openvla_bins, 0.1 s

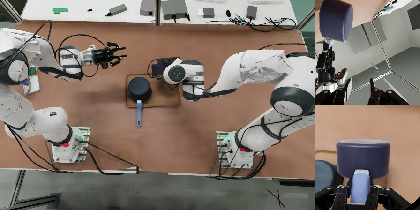R 57 -175 1090, -7 -14 99, 99 -11 5, 36. L -187 -301 1018, 99 -16 -2, -16 -99 -4, 40. Camera 1153, 1 -38 -93

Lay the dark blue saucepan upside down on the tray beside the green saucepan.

128 132 134 128 128 128 0 128 128 128 128 128 128 115
